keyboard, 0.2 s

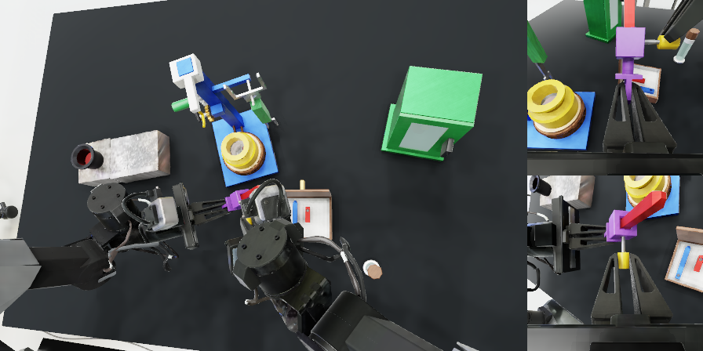R -149 530 29, -53 65 55, 84 48 24, 11. L -200 571 57, 93 25 26, 26 3 -96, 5. Camera 703, -23 96 18, 97 23 0

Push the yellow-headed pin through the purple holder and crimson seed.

R> a2 w5 x11 L> x5
